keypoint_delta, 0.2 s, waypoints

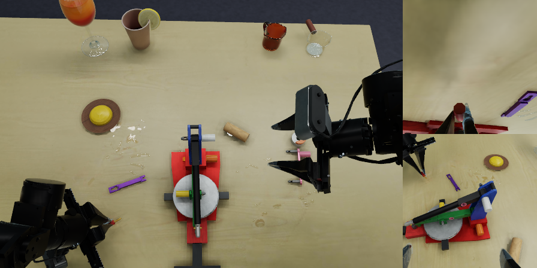R 129 518 220, -86 49 11, 17 8 98, 69. L -196 706 122, 41 88 25, -50 -1 87, 8. Camera 746, 0 91 42, 100 0 0

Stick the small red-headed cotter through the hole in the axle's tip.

R500500500499499496501500505 L507486506513493500501496511
